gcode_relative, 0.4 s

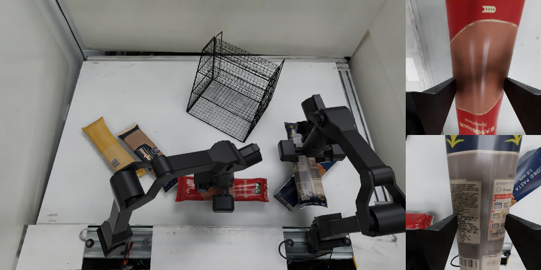R 228 -274 114, -1 0 -100, 1 -100 0, 60. L 159 -15 54, 0 0 -100, 100 -1 0, 62. Camera -154 43 959, 49 0 -87, -1 -100 0

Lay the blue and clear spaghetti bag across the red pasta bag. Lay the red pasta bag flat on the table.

T1 G91 G1 X-0.5 Y-0.1 Z-0.2 A0.0 B0.0 C-0.3 S36.1
T2 G91 G1 X-0.6 Y1.0 Z-8.7 A-0.1 B-0.1 C0.0 S36.4
